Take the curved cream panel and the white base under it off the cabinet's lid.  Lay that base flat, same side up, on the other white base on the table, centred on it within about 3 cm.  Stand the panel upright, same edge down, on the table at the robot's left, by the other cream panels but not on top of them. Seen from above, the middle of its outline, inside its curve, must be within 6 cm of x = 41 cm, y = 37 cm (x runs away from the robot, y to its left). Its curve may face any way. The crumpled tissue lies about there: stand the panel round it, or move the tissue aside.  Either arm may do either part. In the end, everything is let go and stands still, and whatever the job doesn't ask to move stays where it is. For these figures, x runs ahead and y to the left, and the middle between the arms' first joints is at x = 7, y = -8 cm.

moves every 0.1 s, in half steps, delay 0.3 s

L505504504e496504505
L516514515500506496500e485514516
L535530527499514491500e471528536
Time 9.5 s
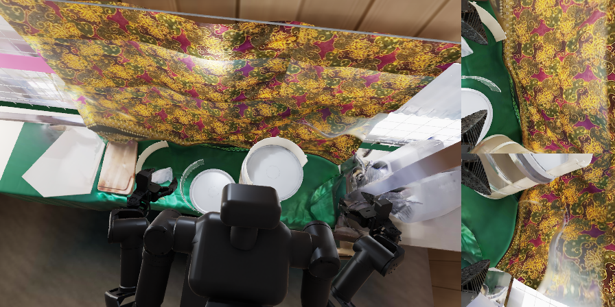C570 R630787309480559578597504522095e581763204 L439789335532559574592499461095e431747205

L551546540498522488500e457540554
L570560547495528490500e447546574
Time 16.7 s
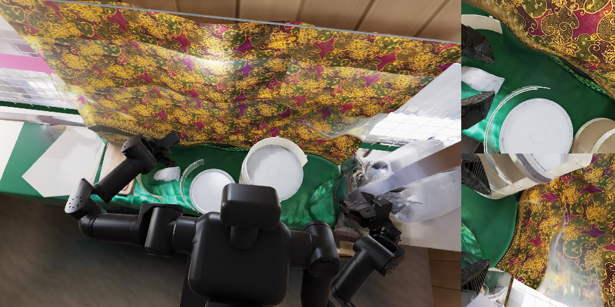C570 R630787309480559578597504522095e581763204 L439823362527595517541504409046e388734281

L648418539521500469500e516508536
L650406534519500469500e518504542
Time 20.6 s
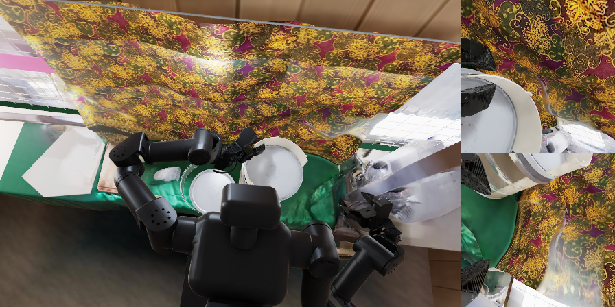C570 R630787309480559578597504522095e581763204 L540772361563561549561500421015e417731323

L497504503500500500494
L497472503
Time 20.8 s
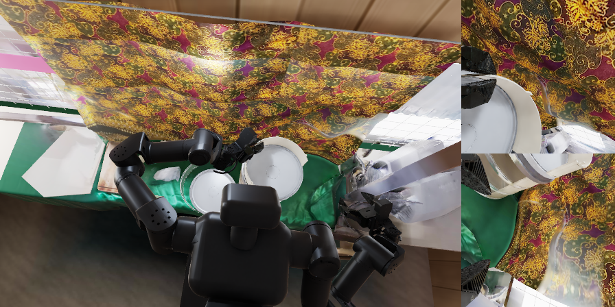C570 R630787309480559578597504522095e581763204 L540772361562561549562500421007e417731323

L497440503
L500444506
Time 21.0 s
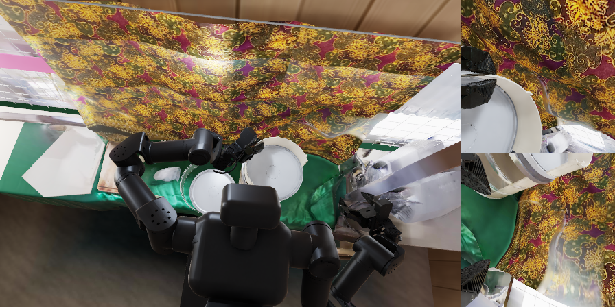C570 R630787309480559578597504522095e581763204 L540772361562561549562500421007e417731324

L502472505
hold
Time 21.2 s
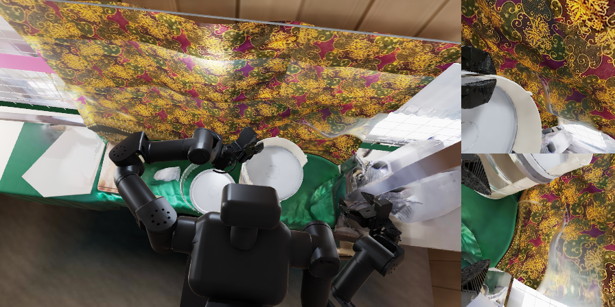C570 R630787309480559578597504522095e581763204 L540770360562562548562499421007e417729324

hold
hold
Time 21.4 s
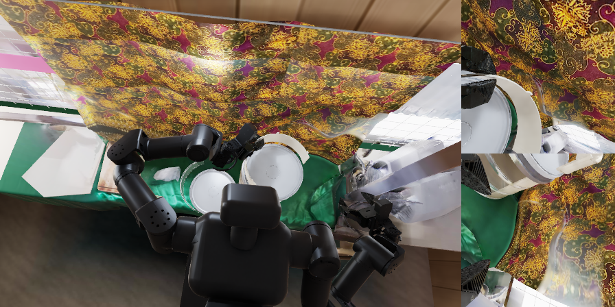C570 R630787309480559578597504522095e581763204 L540765361562561549562500422007e417727325

L471498502500498500494
L441498507
L431500511499494502494
L431502511499494502494
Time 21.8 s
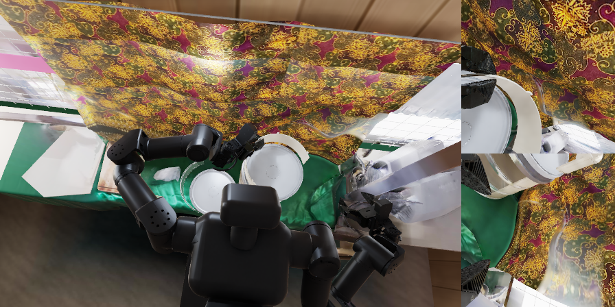C570 R630787309480559578597504522095e581763204 L539765361562561549562500421007e416727324

L430500509500496500494
L424502513500494500494
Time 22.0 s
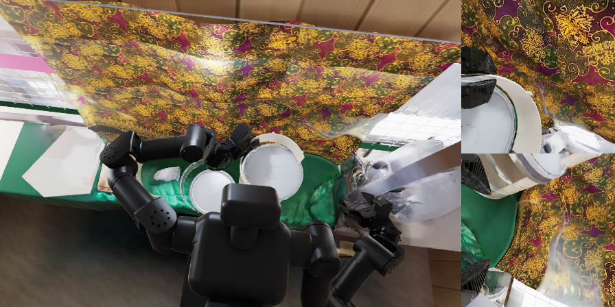C570 R630787309480559578597504522095e581763204 L533765362562561549563500422007e411725321

L427500512500494500494
L427500510500494500494
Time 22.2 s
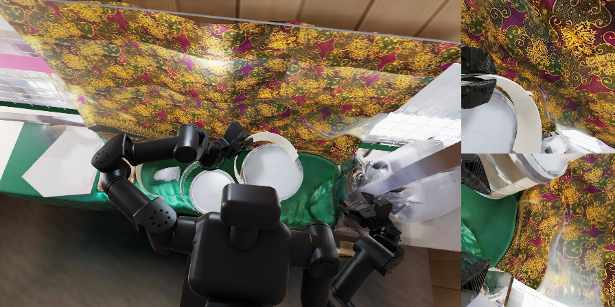C570 R630787309480559578597504522095e581763204 L526765363561562550564500423007e405723317

L427500510500494500494
L425502509500494500494
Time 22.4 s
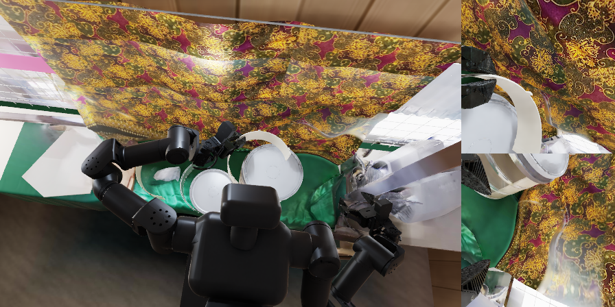C570 R630787309480559578597504522095e581763204 L519765364560562551565500424007e400721312

L425502511502494501494
L425502511500494500494
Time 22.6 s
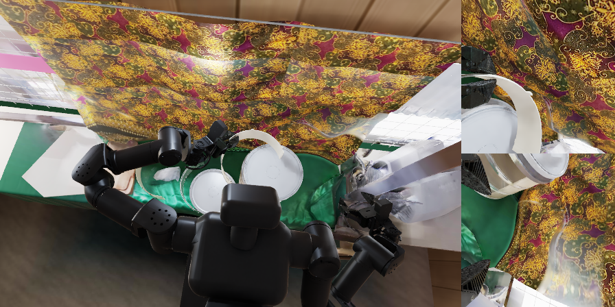C570 R630787309480559578597504522095e581763204 L512765365559562552566500425007e395718306

L425504509500494500494
L423506510499492502494
